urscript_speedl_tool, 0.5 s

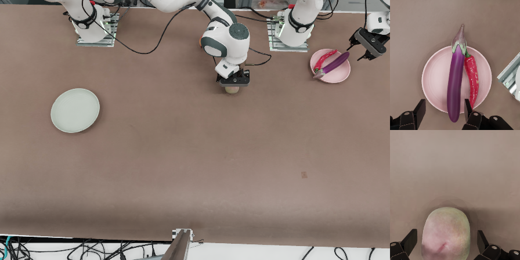R 178 1002 567, 9 100 -4, -100 9 4, 89. L 700 865 645, -7 99 9, -63 -11 77, 60. Camera 1034, 0 95 32, 100 0 0

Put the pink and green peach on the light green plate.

speedl(in_tool([0.000, 0.001, 0.000, 0.00, 0.00, 0.01]), a=5) # right
rq_move(122) # right
speedl(in_tool([0.000, 0.000, 0.000, 0.00, 0.00, 0.00]), a=5) # left
rq_move(82) # left
